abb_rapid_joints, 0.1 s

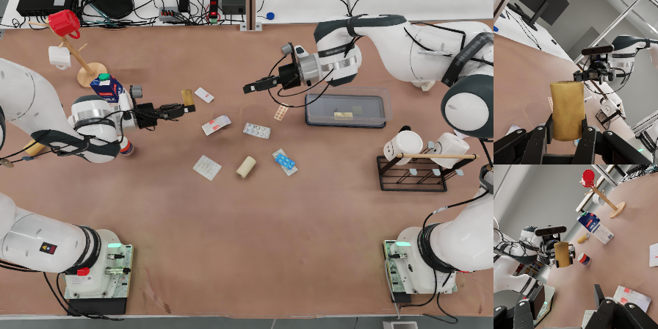R joints 17 34 17 -105 92 120 -86, 489 30 227, -16 96 -22, 65 -6 -76, 68. L joints -18 8 4 -151 -116 110 115, 435 214 206, 30 -94 -16, -63 -32 71, 37. Camera -85 18 1038, 36 1 -93, 0 -100 -2
T_ROB_R: MoveAbsJ [16.6,34.2,17.2,-105.0,91.5,119.9,-86.4], vmax, fine, tool0;
T_ROB_R: g_MoveTo 67.8;
T_ROB_L: MoveAbsJ [-17.8,8.0,3.7,-151.3,-115.9,109.7,115.5], vmax, fine, tool0;
T_ROB_L: g_MoveTo 37.3;

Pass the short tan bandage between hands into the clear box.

T_ROB_R: MoveAbsJ [16.9,41.2,18.8,-97.7,92.0,115.7,-89.5], vmax, fine, tool0;
T_ROB_R: g_MoveTo 67.6;
T_ROB_L: MoveAbsJ [-18.9,15.4,1.9,-146.6,-119.8,105.3,118.6], vmax, fine, tool0;
T_ROB_L: g_MoveTo 0.0;
